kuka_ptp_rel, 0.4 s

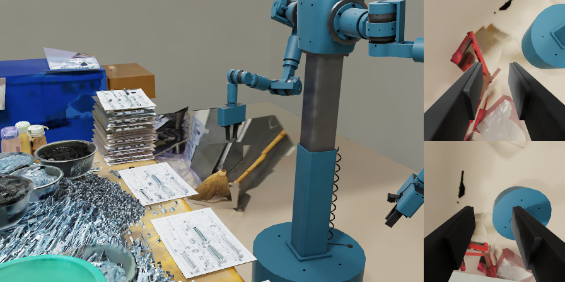R joints 113 -113 62 78 -9 -109 -81, 362 -173 152, 0 0 -100, -91 -40 0, 36. L joints 7 -28 75 -106 -18 -11 -11, 73 667 126, 36 -25 -90, -58 -82 0, 26. Torso joints 414. Base. Camera 956 1775 873, -23 -91 -34, -97 25 0

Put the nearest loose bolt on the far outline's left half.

R: GRIP(34.6)
L: GRIP(24.1)
SET_base({forward 19.1, left 4.1, turn_left -0.55})
